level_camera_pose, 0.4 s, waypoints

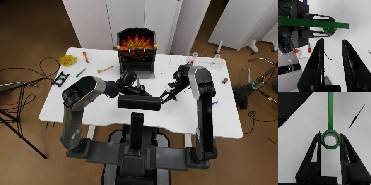R 138 824 425, -73 54 -41, -48 1 88, 25. L 61 778 413, 85 53 -6, -51 79 -34, 26. Camera 902, 1 87 50, 100 -1 0
R535706356427554459452501588025 L515695353585553494449579466026

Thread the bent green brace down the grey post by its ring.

R535705357426555461453499588000 L517695351585552493448580471025
